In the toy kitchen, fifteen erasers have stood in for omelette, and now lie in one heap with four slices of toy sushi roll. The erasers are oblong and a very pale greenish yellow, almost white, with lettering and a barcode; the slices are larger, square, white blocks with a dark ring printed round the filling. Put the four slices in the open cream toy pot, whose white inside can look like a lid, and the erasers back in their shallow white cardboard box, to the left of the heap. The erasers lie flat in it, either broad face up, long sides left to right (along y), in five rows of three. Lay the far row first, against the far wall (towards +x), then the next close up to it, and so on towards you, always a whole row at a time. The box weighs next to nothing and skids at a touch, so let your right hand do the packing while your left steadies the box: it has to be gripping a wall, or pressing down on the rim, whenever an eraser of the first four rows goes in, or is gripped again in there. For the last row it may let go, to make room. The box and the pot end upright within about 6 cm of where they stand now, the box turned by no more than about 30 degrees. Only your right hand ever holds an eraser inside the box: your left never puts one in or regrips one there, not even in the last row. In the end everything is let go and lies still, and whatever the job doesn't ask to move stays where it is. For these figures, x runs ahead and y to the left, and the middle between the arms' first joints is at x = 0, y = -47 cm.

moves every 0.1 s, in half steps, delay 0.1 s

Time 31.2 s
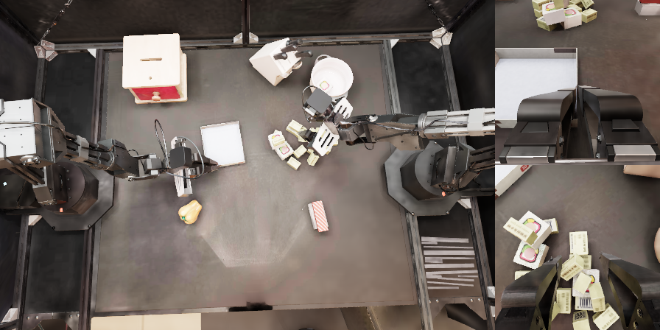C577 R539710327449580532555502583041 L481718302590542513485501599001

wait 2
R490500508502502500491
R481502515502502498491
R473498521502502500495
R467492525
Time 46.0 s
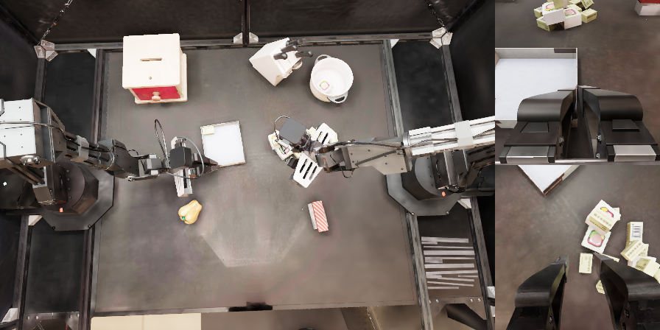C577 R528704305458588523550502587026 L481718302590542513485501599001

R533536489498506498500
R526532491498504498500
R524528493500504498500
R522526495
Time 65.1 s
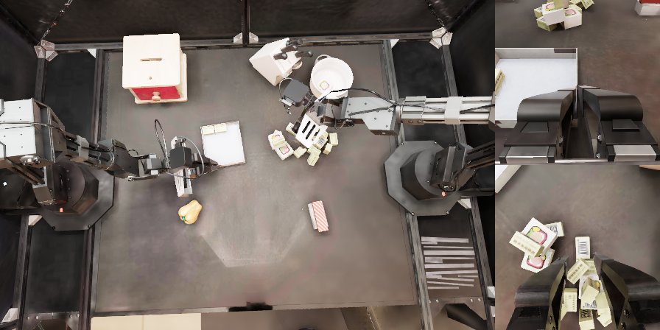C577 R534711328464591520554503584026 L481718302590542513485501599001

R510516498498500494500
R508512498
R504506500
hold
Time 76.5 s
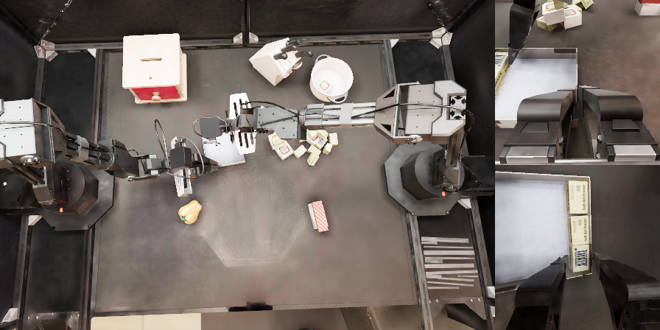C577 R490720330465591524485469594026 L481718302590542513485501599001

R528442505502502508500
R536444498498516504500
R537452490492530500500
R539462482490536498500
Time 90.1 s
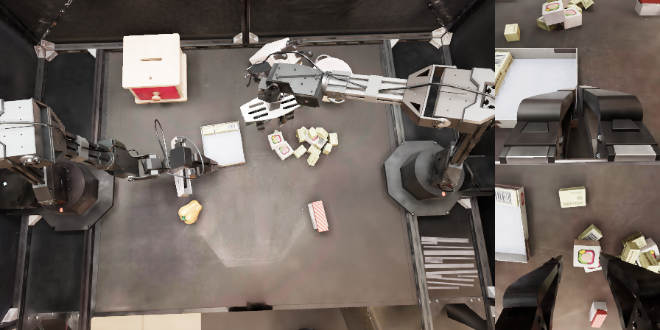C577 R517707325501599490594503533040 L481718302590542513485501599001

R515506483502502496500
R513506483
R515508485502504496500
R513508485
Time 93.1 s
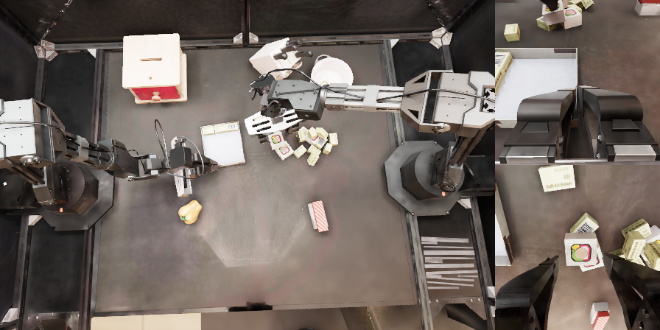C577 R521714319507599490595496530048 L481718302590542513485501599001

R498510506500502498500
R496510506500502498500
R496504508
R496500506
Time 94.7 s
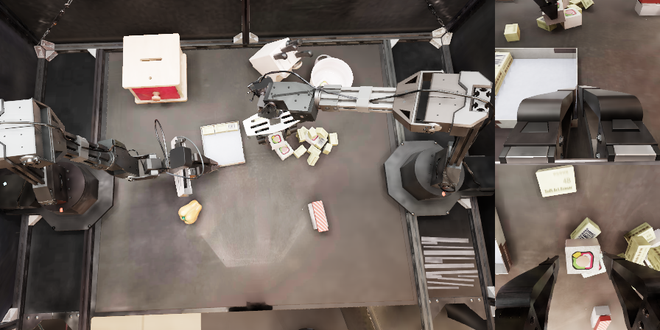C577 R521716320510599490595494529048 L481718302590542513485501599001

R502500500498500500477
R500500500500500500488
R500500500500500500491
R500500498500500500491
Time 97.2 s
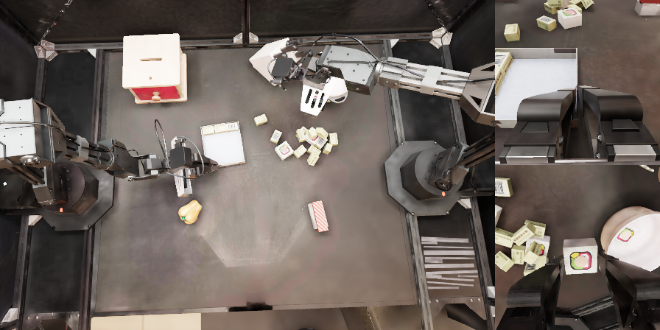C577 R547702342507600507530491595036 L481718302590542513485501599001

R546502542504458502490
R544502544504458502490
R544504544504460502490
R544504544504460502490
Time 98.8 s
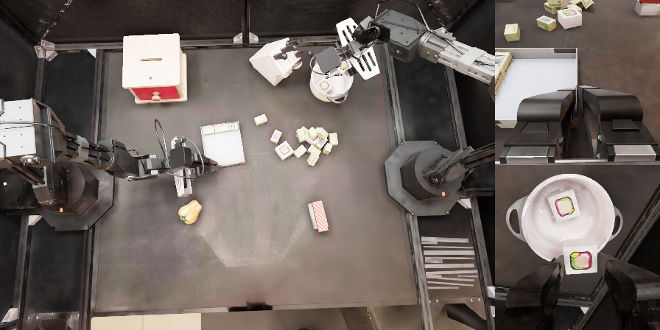C577 R565702367491599514454484587036 L481718302590542513485501599001

R512516505496490500490
R508516500
R504514496
R504514494
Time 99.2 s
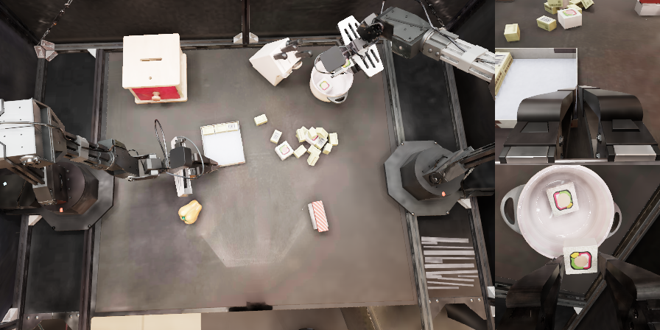C577 R567703368490599513449483585036 L481718302590542513485501599001

R504514494
R504514492
R504512492
R502506496
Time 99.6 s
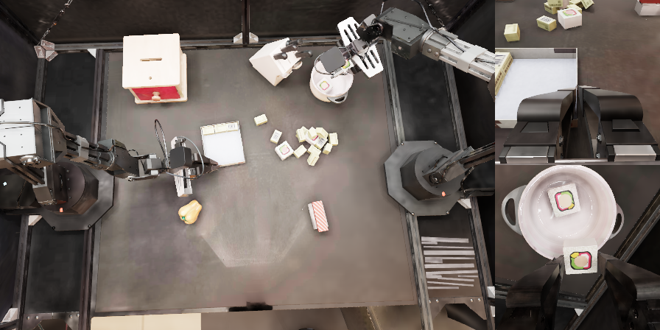C577 R567703368490599512449484585036 L481718302590542513485501599001

R502504498
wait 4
R486500493500496500490
R471500487500492500490
R473500487500492500490
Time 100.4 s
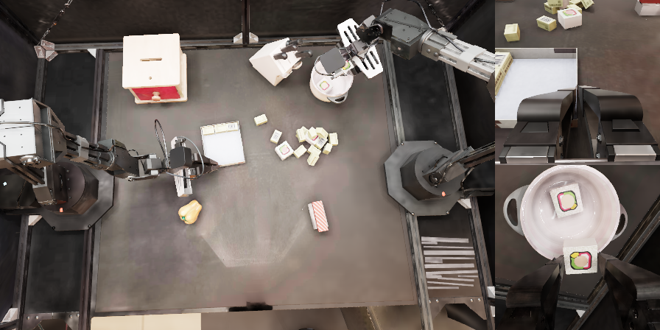C577 R567704367491599511449485585036 L481718302590542513485501599001

R478498491502494500490
R488496499
R492494502
R492496500
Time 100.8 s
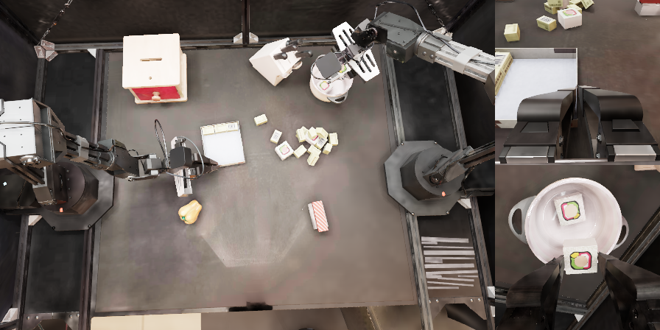C577 R565705366491599511446486583036 L481718302590542513485501599001

R492496500
R492514502496498498490
R496530502492500496490
R496540502490500494490
R498540504490500494490
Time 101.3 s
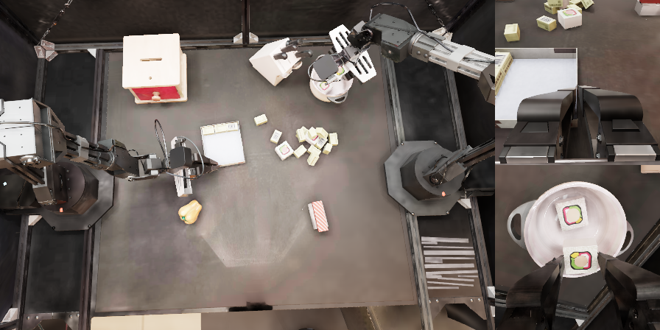C577 R564709365493599508446490583036 L481718302590542513485501599001

R498528504492500496490
R498522504494500496490
R500518504
R500518504496500498490
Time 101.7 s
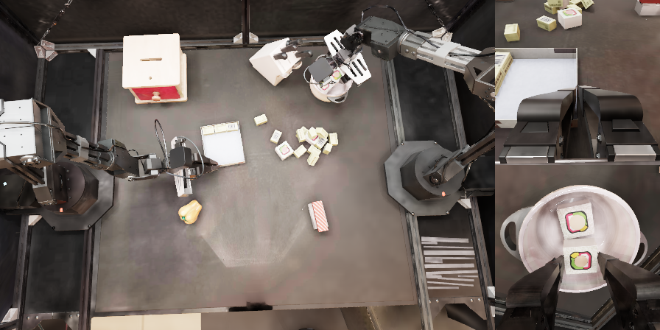C577 R564714365496600503446495584036 L481718302590542513485501599001

R500520502496500496490
R502520500
R502522498494500496490
R500524496494500498490
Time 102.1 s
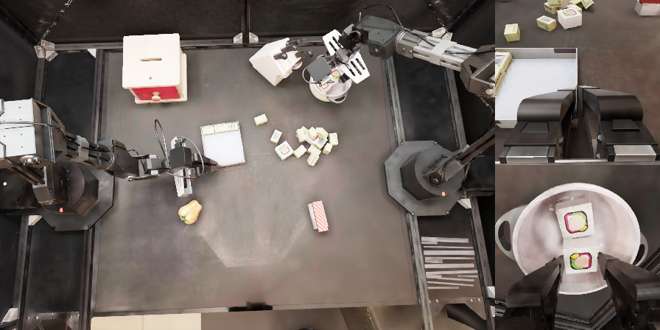C577 R564715366498600503445496584036 L481718302590542513485501599001

R502528494492500496490
R500526494494500498490
R500524492494500498490
R500518492
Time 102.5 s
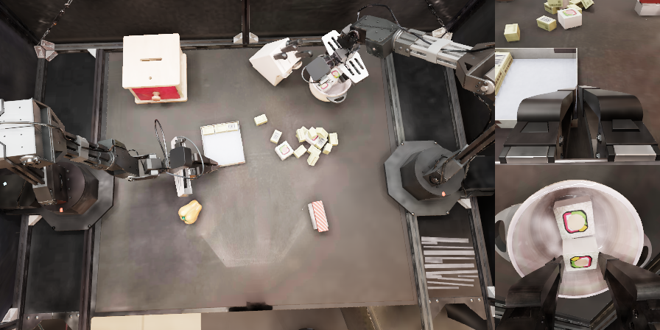C577 R564718366499600501446498584036 L481718302590542513485501599001

R500508494
R500508494
R500506494
R502506494
R502506494
R502506494
R502506494
R502506494
R502506494
R502506494
R502506494
R502506494498500498514
R502506494498500498505
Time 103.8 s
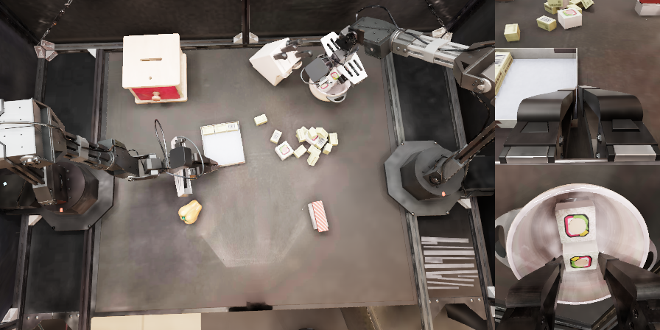C577 R564719366499600500446499584037 L481718302590542513485501599001

R502504496
hold
hold
hold
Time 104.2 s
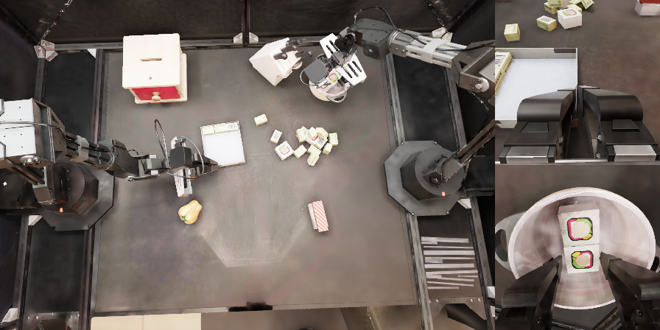C577 R564720366500600499446500584041 L481718302590542513485501599001

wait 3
R500474502506500504500
R500450502512500509500
R500430502515500513500
R498424502517500515500
R487446479510516508500
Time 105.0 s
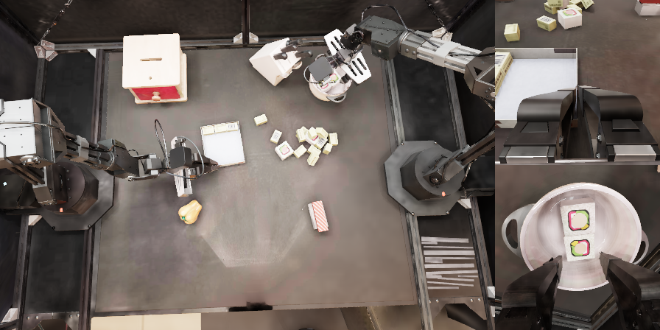C577 R564712366495600505446493584041 L481718302590542513485501599001

R478470455502530504500
R471486441496538502500
R471490437494538500500
R473490441494540502500
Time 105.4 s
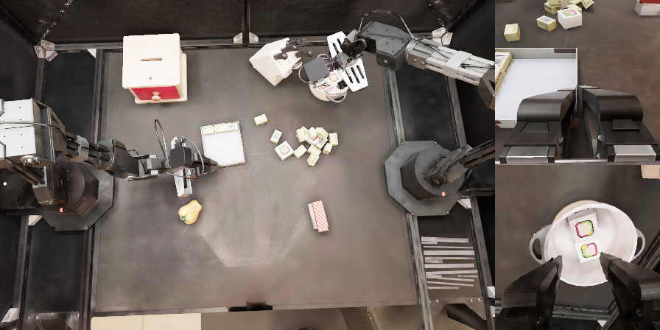C577 R560707358495600507464491593041 L481718302590542513485501599001

R471492441496540502500
R469492441496540504500
R467494440496540504500
R467494442496542506500
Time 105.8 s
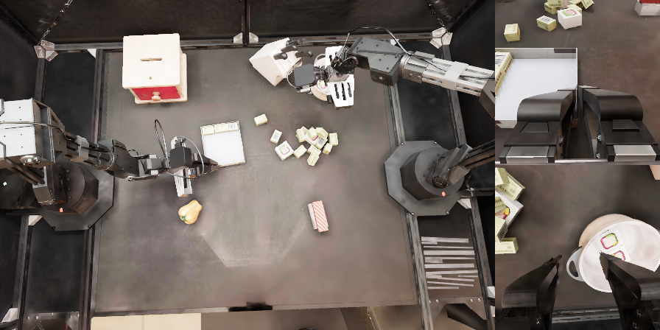C577 R555707347496600505491494599041 L481718302590542513485501599001

R465494442496542508500
R462494444496540510500
R460494444496540510500
R458492444497540512500
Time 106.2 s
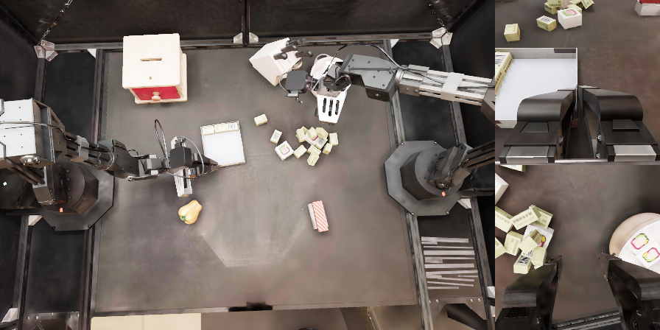C577 R549707337494600504519497598041 L481718302590542513485501599001

R454492446497542512500
R452492448499540514500
R452494450499540514500
R452494450501540514500
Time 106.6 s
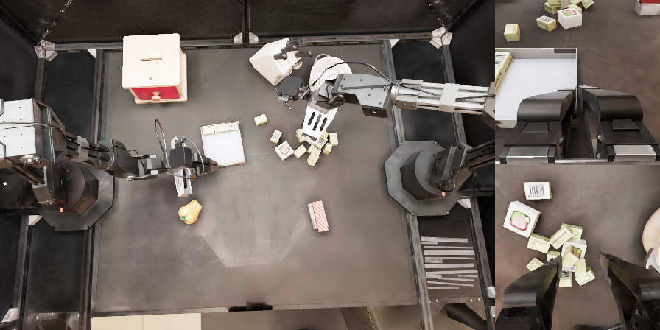C577 R542706326489599505546501589041 L481718302590542513485501599001

R452496452503540512500
R465498470504524508500
R467504477504520508500
R465508480504524510500
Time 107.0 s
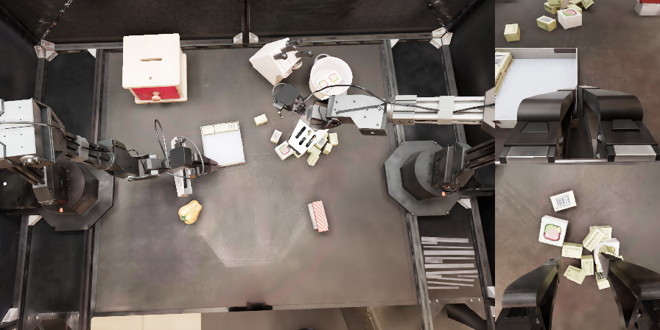C577 R536706318485599509564503576041 L481718302590542513485501599001

R463508478504522510500
R473504485504512506500
R476506491504510506500
R476508495504512506500
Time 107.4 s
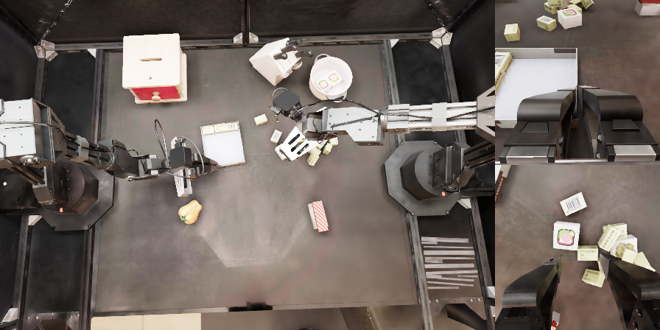C577 R532708314483598512574505567041 L481718302590542513485501599001

R476508493504510506500
R478508493504508506500
R480508495504508506500
R482508495504508504500
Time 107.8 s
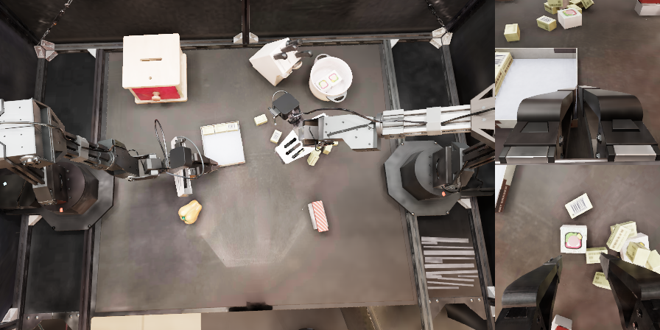C577 R530710313481597515579506561041 L481718302590542513485501599001

R482508495504508504500
R486508497504506504500
R488502499
R492500502
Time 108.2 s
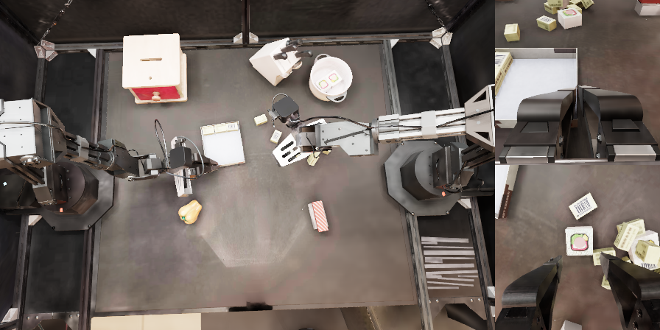C577 R528711312480597517582507557041 L481718302590542513485501599001

R494500504
R494500504
R494500504
R494500502
R496500502
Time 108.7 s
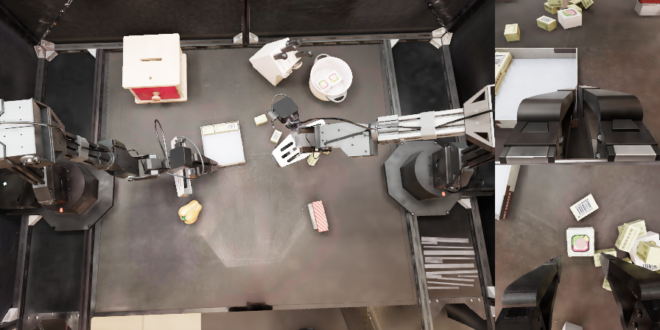C577 R528712312480596518582506557041 L481718302590542513485501599001

R496498502
R496498502
hold
R496496502
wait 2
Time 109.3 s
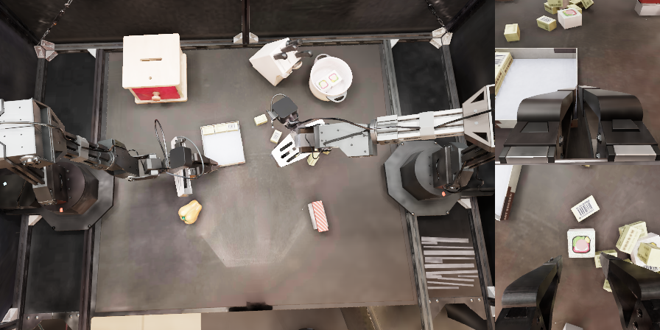C577 R528711312480596518582507557041 L481718302590542513485501599001

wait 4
R496510508498502496508
R491520514498502494508
R495518516498504496505
R500522510500502494500
R500522504500500494500
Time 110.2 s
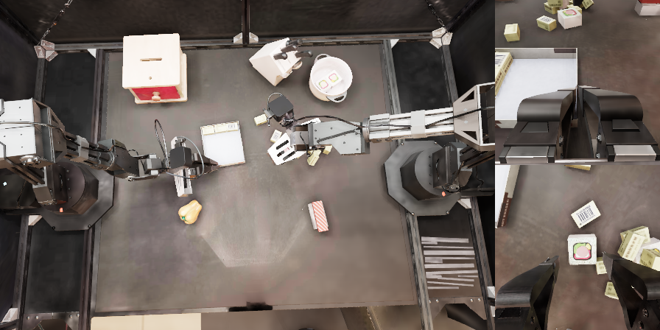C577 R526714313482597517582505556048 L481718302590542513485501599001

R502520500
R502516500498500496500
R500516500498500496500
R502518502500500494500
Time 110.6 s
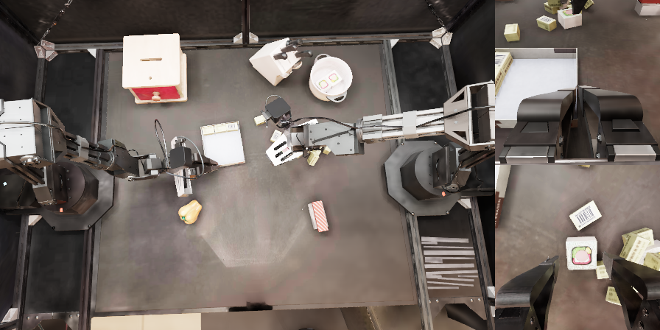C577 R526717313485597517582503557048 L481718302590542513485501599001

R502516502
R502516502500500494500
R502510500
R502506500
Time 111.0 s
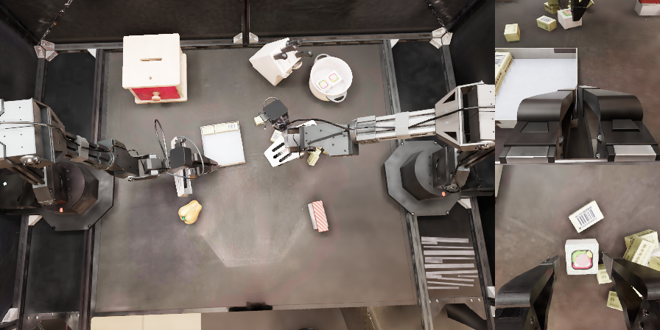C577 R526720314488598517582500557048 L481718302590542513485501599001

hold
hold
hold
R504500500500502500477
R502500500500500500477
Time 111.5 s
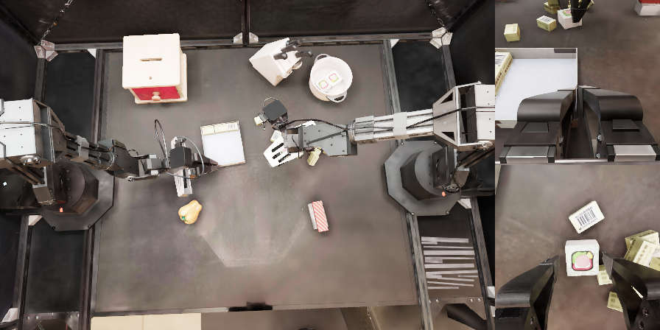C577 R526720314488598517582500557043 L481718302590542513485501599001

R502500500500500500487
R502500500500500500491
R502500500500500500491
R502500500500500500491
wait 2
R500470500500500508490
R500442500501500516490
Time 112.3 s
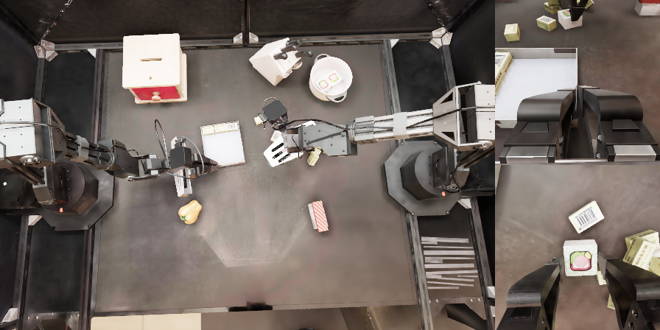C577 R526720314488598517582500557036 L481718302590542513485501599001

R502422504499486512490
R508422508498470502490
R519436525496462494490
R520444539496462494490
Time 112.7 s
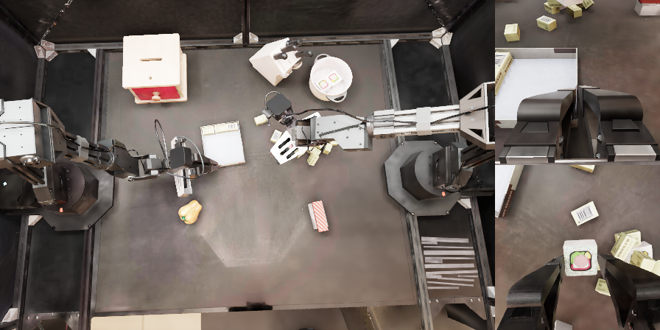C577 R528709314483598514574503567035 L481718302590542513485501599001

R526456549498462496490
R528464553500462498490
R528474553500462498490
R532482555500462498490
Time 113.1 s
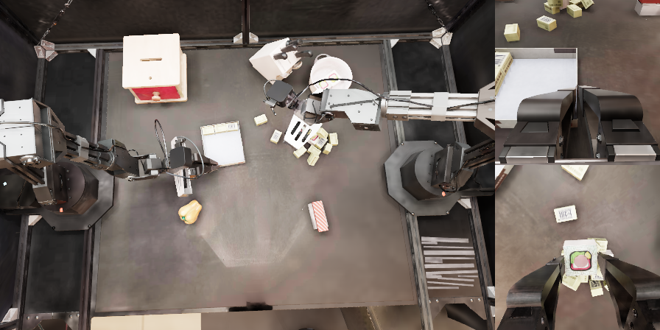C577 R533703323485598509553500585035 L481718302590542513485501599001

R534488556502462500490
R534494554502462500490
R538498552502462500490
R538500554504462500490
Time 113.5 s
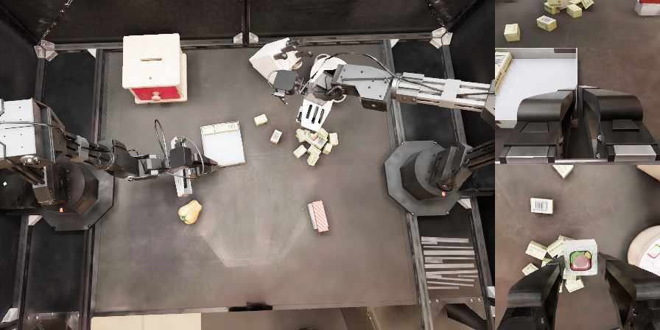C577 R539702333484599507528498596035 L481718302590542513485501599001

R538498554504462502490
R538500552504462502490
R538498552502462504490
R538500552502462506490
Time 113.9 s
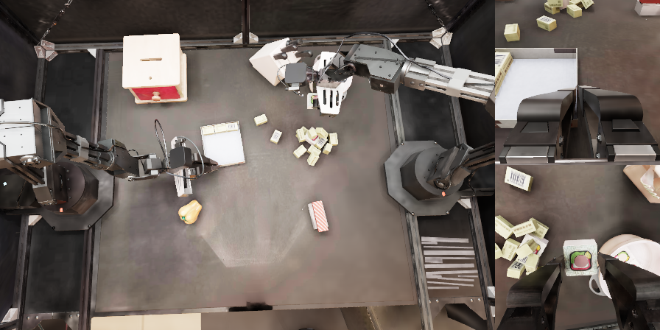C577 R546702343483598505501495600035 L481718302590542513485501599001

R538500552502462508490
R538500552502462508490
R532502545500466508490
R526502539498472508490
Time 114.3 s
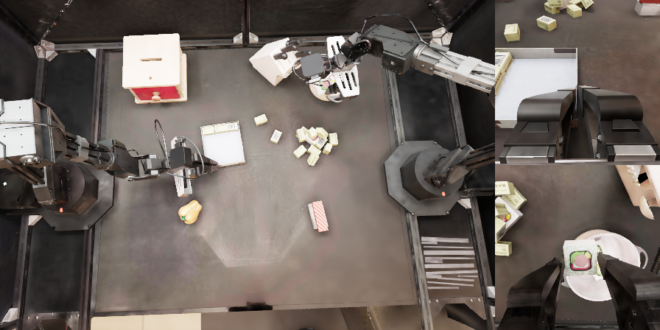C577 R553702353478598502474492596035 L481718302590542513485501599001

R519504533498478508490
R507502522498488506490
R503502518498490506490
R501504516496488506490
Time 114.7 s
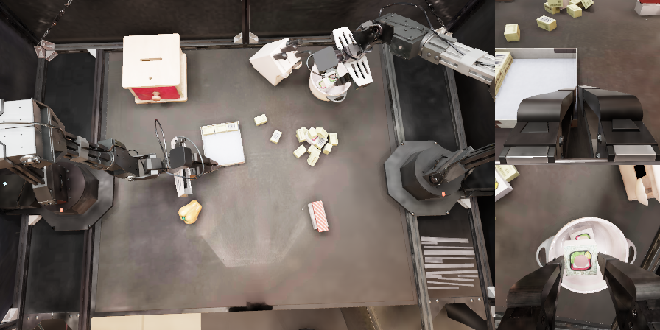C577 R557703358475597499461491592035 L481718302590542513485501599001

R503506518496490506490
R505504518496492506490
R503504516498492506490
R503504514498492504490
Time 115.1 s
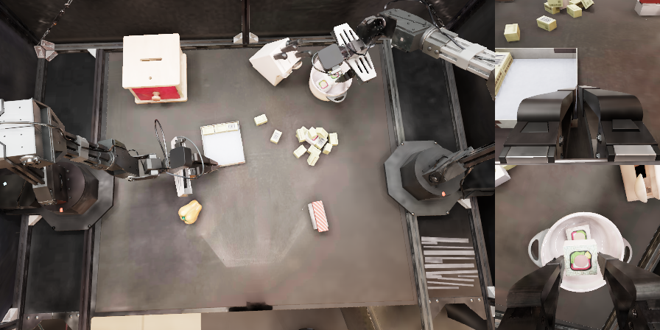C577 R559703361473596496454491588035 L481718302590542513485501599001

R503504514498492504490
R500502510496496504490
R496500506
R494500504
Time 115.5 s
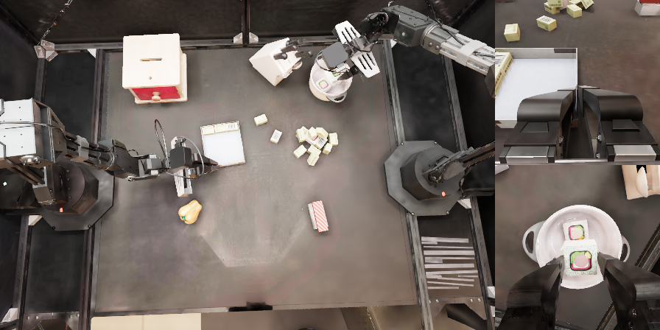C577 R560704362472596494450490586035 L481718302590542513485501599001

R494500502
R494500502
R494498502
R496500502
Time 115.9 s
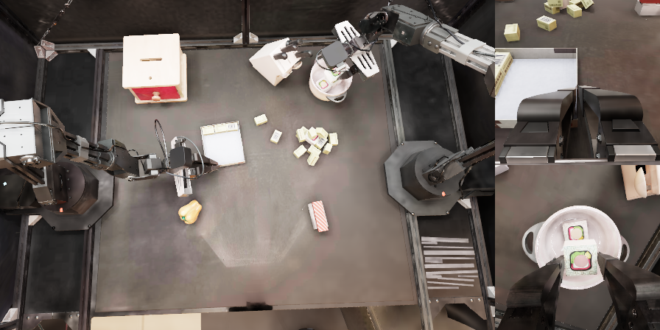C577 R560704362471596494450491586035 L481718302590542513485501599001

hold
hold
hold
hold
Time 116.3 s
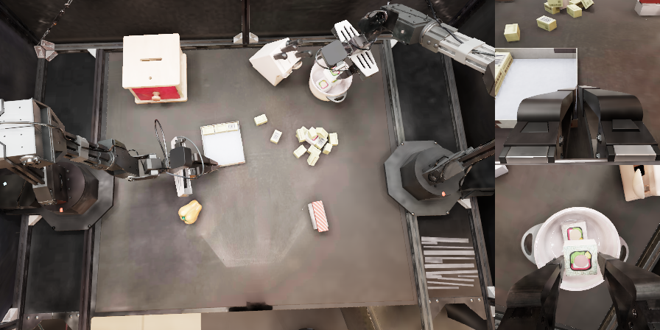C577 R559704363471595493450491586035 L481718302590542513485501599001

hold
R482500491502492500490
R465500480502488500490
R467498480502488500490
R479498487500492500490
R492500496
